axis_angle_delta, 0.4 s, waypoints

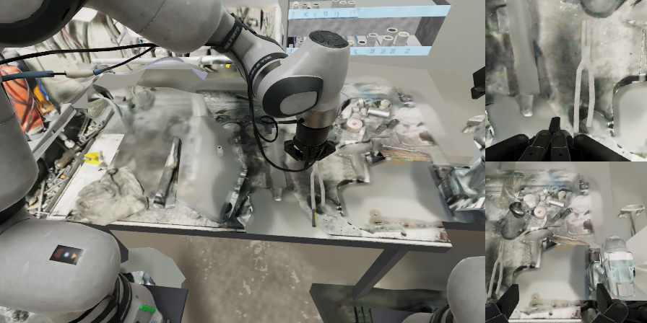R 350 -389 390, 49 -2 -87, 1 -100 2, 89. L 387 -80 133, 5 0 -100, 2 -100 0, 0. Camera -100 1 699, 65 12 -75, 11 -99 -7

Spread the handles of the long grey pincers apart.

left position: 0.7 -4.8 -7.1; rotation: 0.12 0.98 0.13 2.6
